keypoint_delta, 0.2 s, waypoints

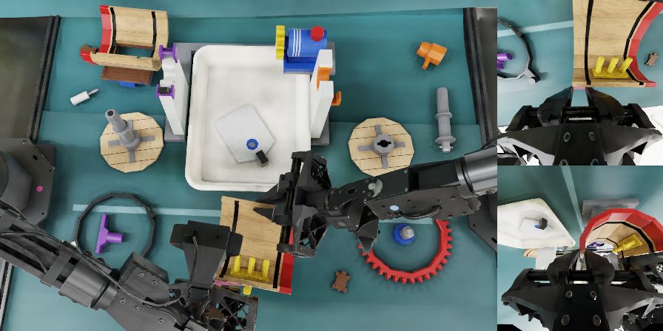R 16 682 147, -69 71 12, -19 -2 -98, 8. L -68 717 12, 6 97 22, 99 -3 -15, 25. Camera 785, -1 95 30, 100 1 0

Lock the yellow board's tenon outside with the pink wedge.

R500500500499500492501500508 L506500499490500502511500498
